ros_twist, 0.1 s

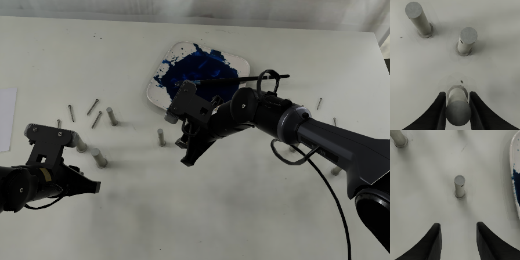R 336 16 94, 20 52 -83, 92 -39 -3, 32. L 240 241 93, 42 -9 -90, -18 -98 2, 19. Camera 4 0 716, 49 -1 -87, 2 -100 2

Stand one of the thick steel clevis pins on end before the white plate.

right_twist: {linear: {x: -0.069, y: -0.136, z: 0.040}, angular: {x: -0.08, y: 0.09, z: -0.32}}
right_gripper: {position: 0.033}
left_twist: {linear: {x: -0.031, y: -0.143, z: 0.036}, angular: {x: -0.01, y: 0.00, z: -0.42}}
left_gripper: {position: 0.006}
